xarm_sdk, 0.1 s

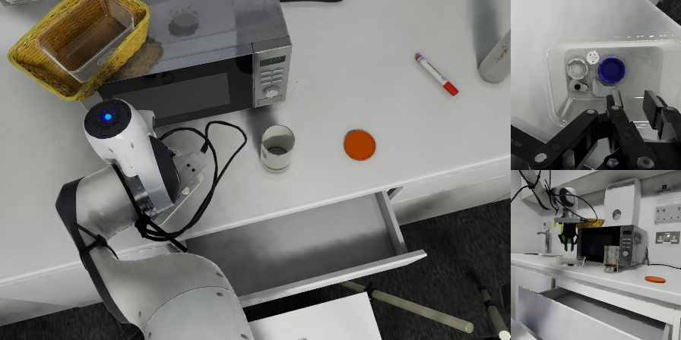R 467 133 100, 0 0 -100, -57 82 0, 28. Camera 140 -8 1050, 31 -7 -95, -22 -97 0
arm.set_servo_cartesian([467.0, 132.7, 100.1, -179.9, 0.0, -145.1])
arm.set_gripper_position(272)

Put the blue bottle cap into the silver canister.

arm.set_servo_cartesian([461.2, 128.2, 61.5, -179.9, 0.0, -144.6])
arm.set_gripper_position(176)
